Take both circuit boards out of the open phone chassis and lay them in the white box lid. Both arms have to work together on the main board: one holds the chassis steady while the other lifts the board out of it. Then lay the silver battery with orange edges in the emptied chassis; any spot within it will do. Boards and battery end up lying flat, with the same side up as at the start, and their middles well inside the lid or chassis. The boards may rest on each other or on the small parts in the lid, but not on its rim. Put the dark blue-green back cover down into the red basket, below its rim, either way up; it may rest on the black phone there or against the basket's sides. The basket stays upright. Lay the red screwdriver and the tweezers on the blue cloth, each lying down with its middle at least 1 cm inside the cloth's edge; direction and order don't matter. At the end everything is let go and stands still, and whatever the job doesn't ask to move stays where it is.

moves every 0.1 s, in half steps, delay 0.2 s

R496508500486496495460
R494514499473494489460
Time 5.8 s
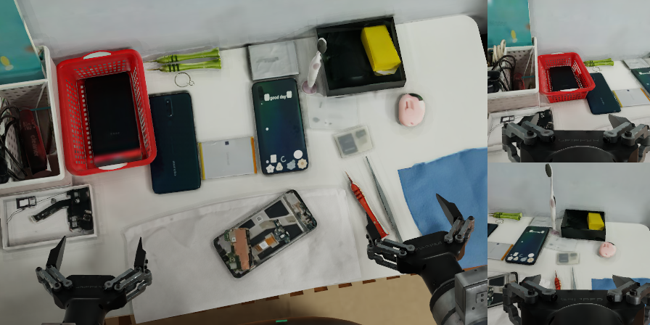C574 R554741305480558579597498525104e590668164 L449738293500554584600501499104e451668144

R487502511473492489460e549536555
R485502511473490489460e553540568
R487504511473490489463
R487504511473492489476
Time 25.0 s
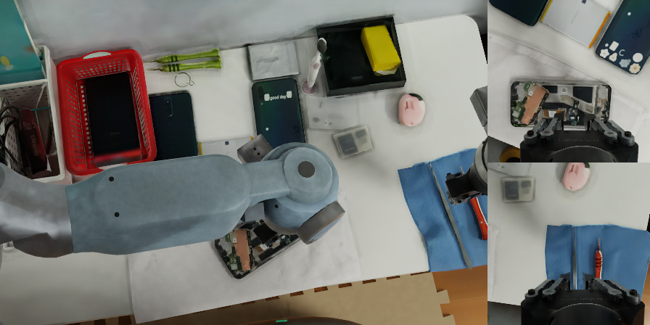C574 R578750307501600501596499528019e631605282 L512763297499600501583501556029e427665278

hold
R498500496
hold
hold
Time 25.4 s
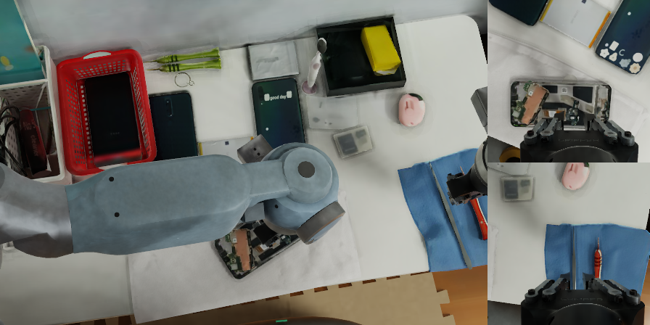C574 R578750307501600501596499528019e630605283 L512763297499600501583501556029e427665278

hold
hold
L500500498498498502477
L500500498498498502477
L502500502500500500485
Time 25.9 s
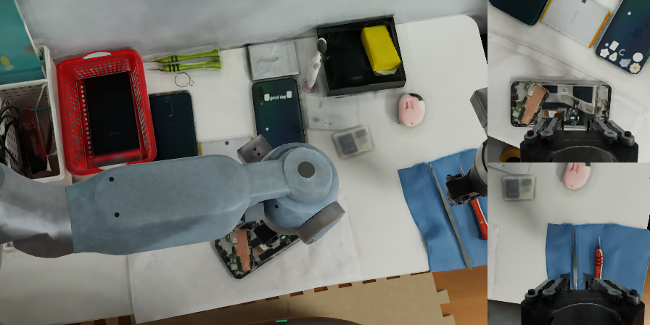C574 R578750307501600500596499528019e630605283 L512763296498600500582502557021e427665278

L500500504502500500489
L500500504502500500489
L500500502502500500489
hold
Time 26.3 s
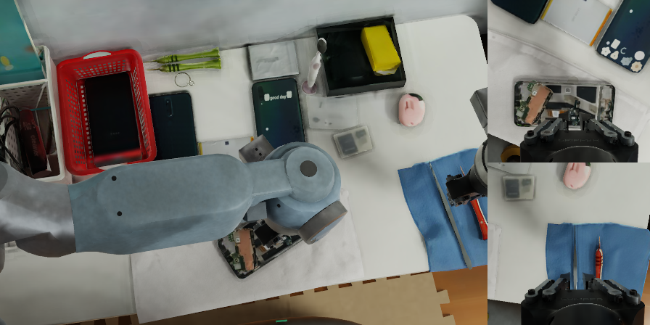C574 R578750307501600500596499528019e630605283 L512763296498600500582502557017e428665278

hold
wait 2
L496476502
L494454501
L476446504500506498490
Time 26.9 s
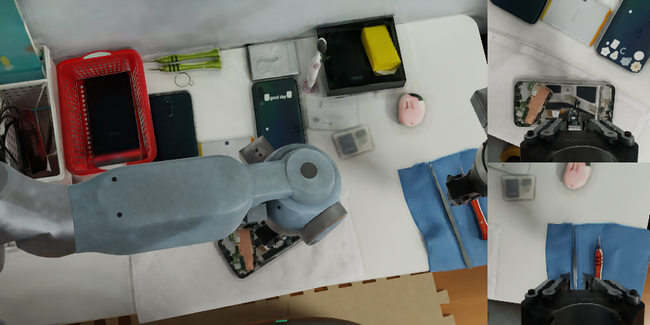C574 R578750307501600500596499528019e630605283 L512762296498600500582502557017e426664278

L459452506500510498490
L439472504500508500490
L439484504500510500490
L436492501500510500490
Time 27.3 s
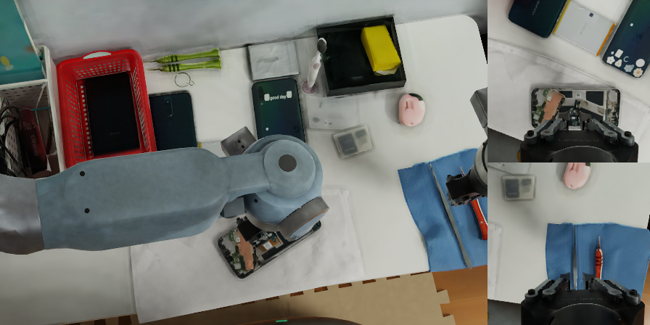C574 R578750307501600500596499528019e630605283 L504755296498600500585501553017e418660277

L437494504500508500490
L436494501500508500490
L435494503500510500490
L435494503500510500490
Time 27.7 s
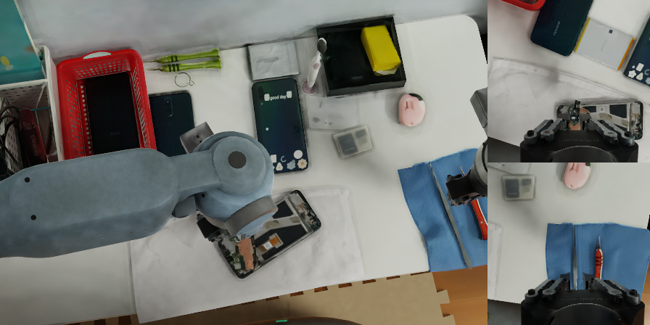C574 R578750307501600500596499528019e630605283 L490754297498600500588502547017e407655272

L435494503500510500490
L435494503500510500490
L435494503502508500490
L435494503502508500490
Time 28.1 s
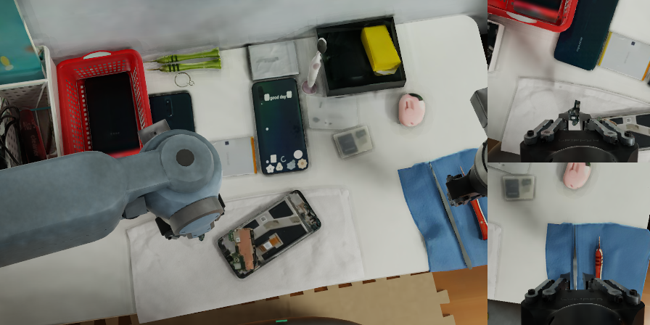C574 R578750307501600500596499528019e630605283 L477754297498600499591502541017e398650266

L436494501500510500490
L435494503500508500490
L433494505500508500490
L433494505500510500490
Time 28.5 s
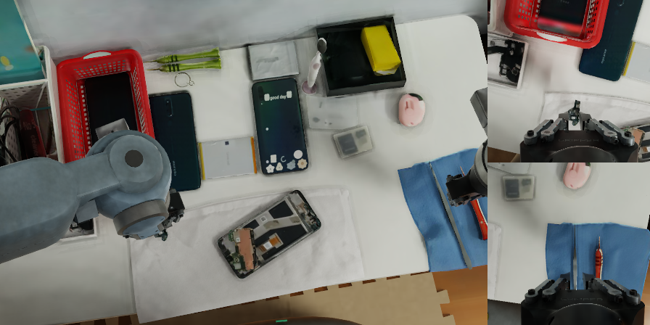C574 R578750307501600500596499528019e630605283 L463754297498600500594502535017e389644258

L433494505502508500490e470484455
L433496505502508500490e473488453
L436498501500508500490
L435498503500508500490
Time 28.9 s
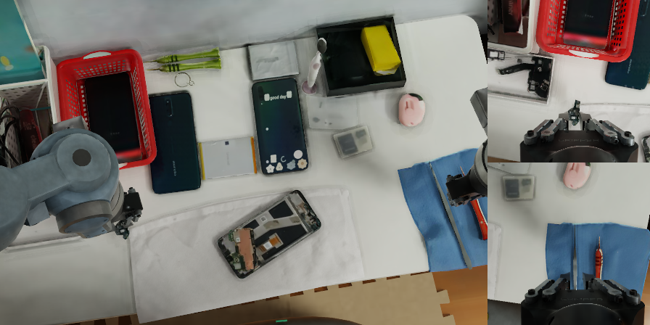C574 R578750307501600500596499528019e630605283 L449754297498600501596501528017e383640250

L433496505500508500490
L431494507500508500490
L433496507500506502490
L457496506
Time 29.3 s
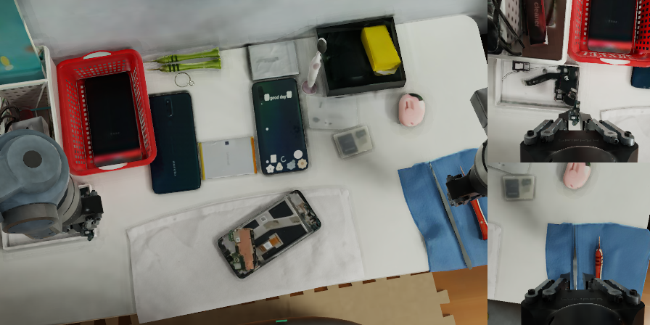C574 R578750307501600500596499528019e630605283 L436754297499600500598501522017e379636243

L471508505500504500490
L473516505502506498490
L466520502500504502490
L480512498
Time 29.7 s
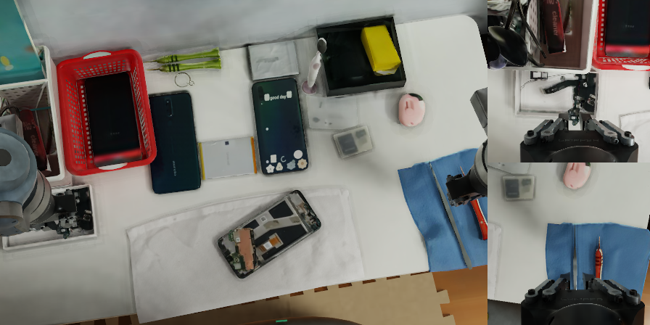C574 R578750307501600500596499528019e630605283 L428756299499600501598501518017e377634239

L494512501
L500516500e502490516
L500518498e504490519
L497510506500502500490
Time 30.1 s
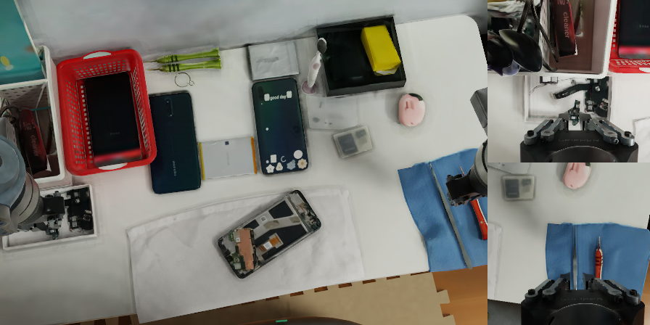C574 R578750307501600500596499528019e630605283 L426760297499600500598501518017e377634239

L495512506
L496514502
L498516498
L502508502e503494514
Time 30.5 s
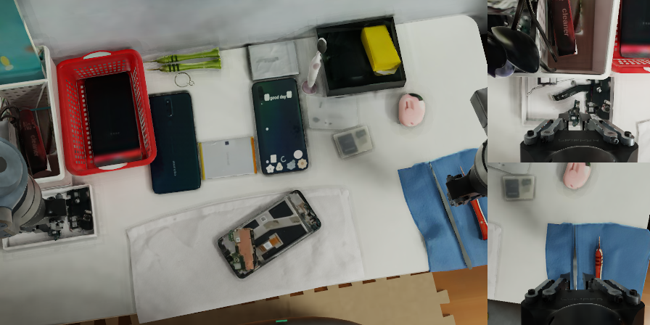C574 R578750307501600500596499528019e630605283 L425762298499600500599501517017e378634242

L502502502e503490512
hold
hold
hold
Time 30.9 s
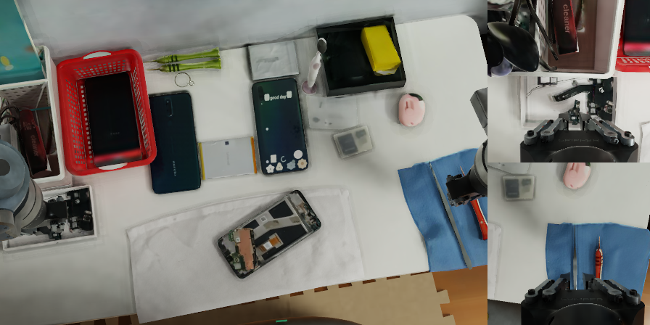C574 R578750307501600500596499528019e630605283 L425764298499600500599501517017e378633243

hold
R500500500500500500540 L502498502502502500514
R500500500500500500540 L500498502502502500511
R500500500500500500540 L502498502500500500509
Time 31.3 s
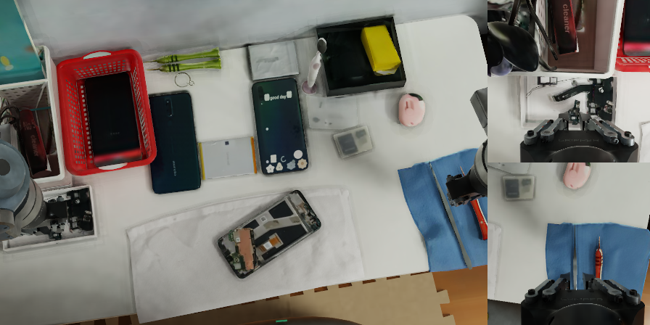C574 R578750307501600500596499528030e630605283 L425764298498600500599502516019e378633243

R500500500500500500535
R500500500500500500523
R500500500500500500512
hold
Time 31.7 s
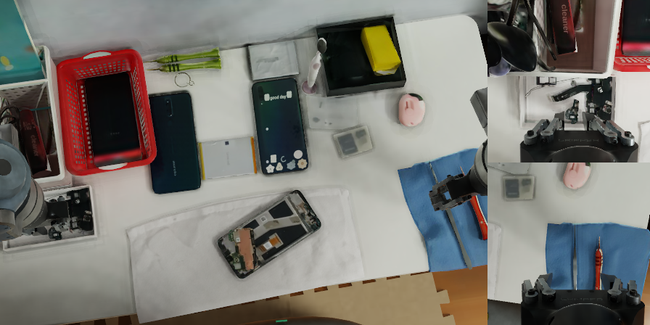C574 R578750307501600500596499528081e630605283 L425763298499600500599501516028e378633243

hold
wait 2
R484500500501486506500 L506472499
R468502501503472510500 L512442497
R476502496499482506500 L516454502
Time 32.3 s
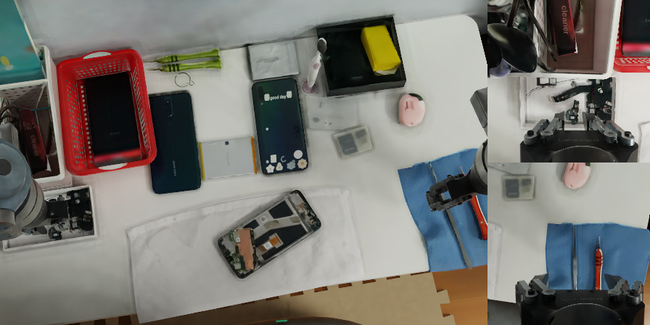C574 R577750307499600502595500533083e630605283 L425762298498600500599502517028e378632243

R477504494499480506500 L538478500
R464506494503468510500e480490522 L559490490500502500500
R462506494503464510500e475488528 L577494492
R462504496503464510500 L577500490500504498500
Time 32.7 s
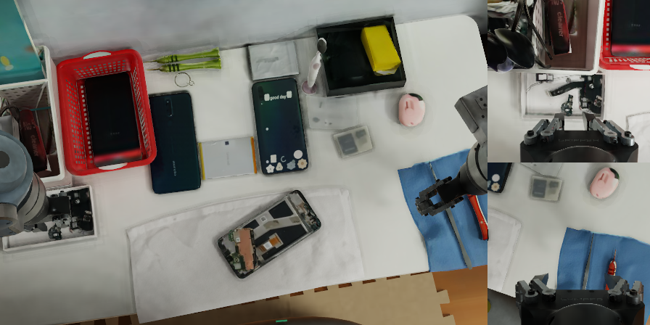C574 R570751307492600503586505550083e629604285 L431755298497600501599502516028e378631244

R462504498503466510500 L576502486
R464506498503466510500 L576502486498504498500
R464506498503466510500 L574502487
R466508499503466510500 L574502487
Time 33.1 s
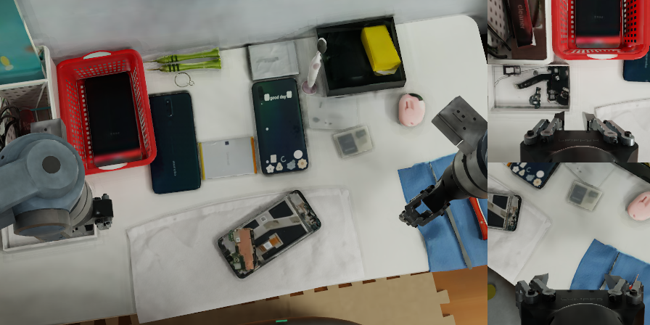C574 R562751306483599502569510572083e624603289 L446755297498600501599502514028e382635251

R464508498503466510500 L574502485498504498500
R466508499503466510500 L576504486
R464506498505466511500 L572504487
R466506501505466509500 L574502485500502500500
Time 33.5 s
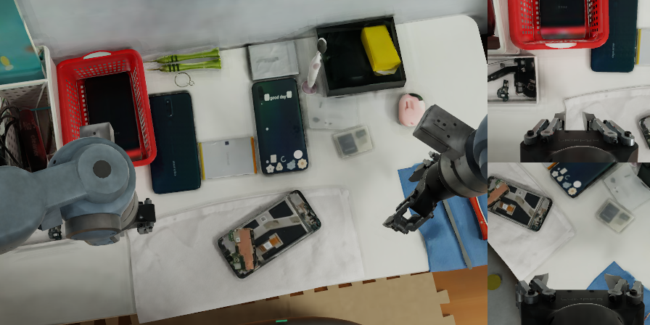C574 R553752306475597499547513587083e620603293 L460755295498600501599502513028e388639259

R464508498503466510500 L574502485
R466508501503466510500 L576502484498504498500
R468508499503466508500 L572502485
R464506500503464510500 L569504489
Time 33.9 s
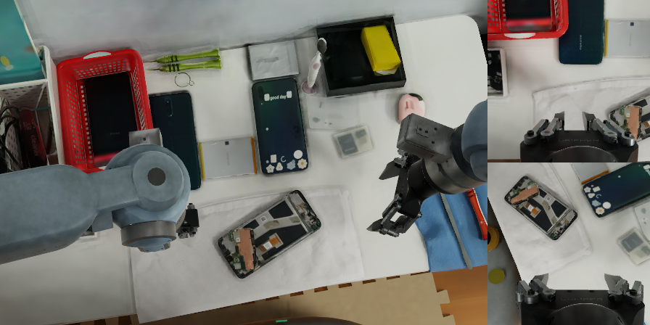C574 R545753306468594495522512597083e614604298 L475755293498600501599501511028e396644267

R464506500503464510500e476514518 L569502489500502500500
R465508504505466511500e478516516 L570502487
R462506502505466511500 L570500487498502500500
R464506500505468509500 L566500489
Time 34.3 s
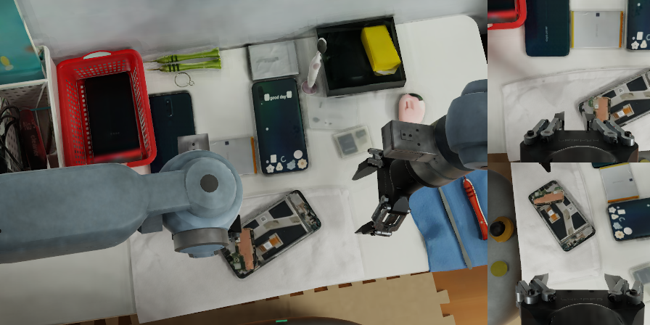C574 R538754305462592489495510599083e609606302 L489755292498600502600502510028e406649274

R478504504501482506500 L541500494
R478506502501480506500 L513502493
R470508503505468509500 L498504496
R462506500505466511500 L500502496e503484510
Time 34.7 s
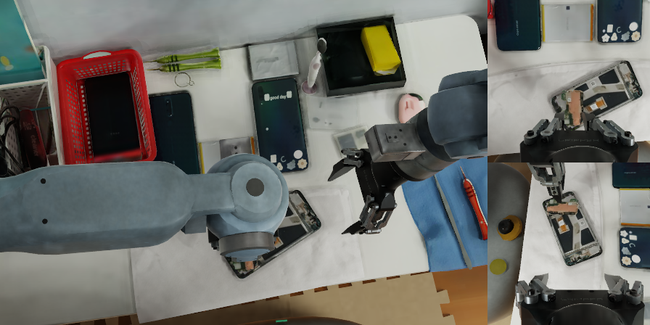C574 R532755305460590483476507597083e603608306 L498754291498600501600501509028e413651279

R472506503503474508500e481518510 L500502496e505480513
R478504502501480506500e487518507
R479504504502486504500
R481504504502488502500
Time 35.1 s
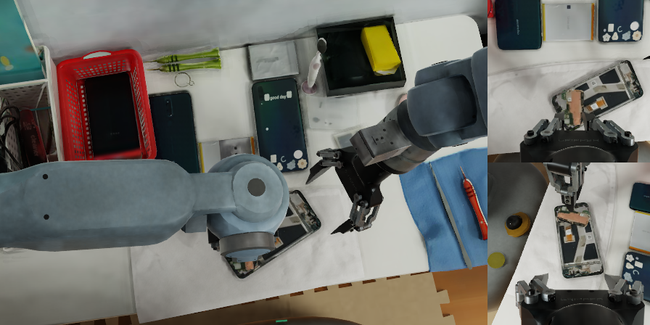C574 R526756304458588477456503590083e598610308 L498754291498600501600502509028e413650280

R486504501502490502500
R486502501502490504500
R486502501500490504500 Le503484510
R488502503500492502500 Le503484510
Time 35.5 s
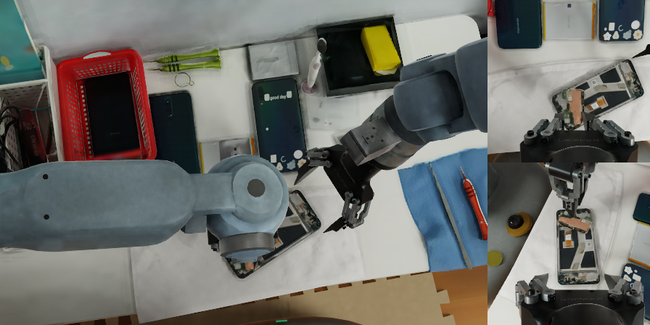C574 R522756304457587474449500586083e595611310 L498755290498600500600502509028e413649280

R492502503
hold
hold
hold
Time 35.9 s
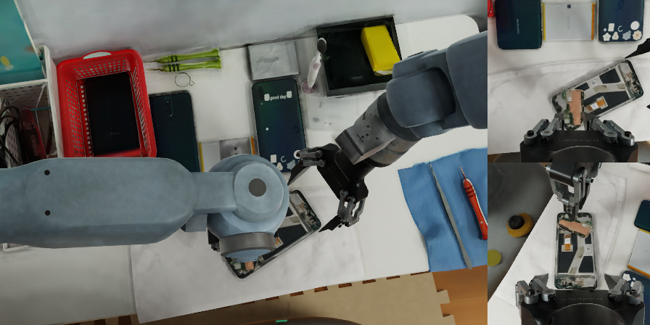C574 R521756304457586473446500584083e594612310 L498755291498600501600502509028e414648281

R494514497 L500514500500502500517
R490522495 L500524502500502500517
R489522493500502498500 L496526502500502500511
R492518497 L498522498
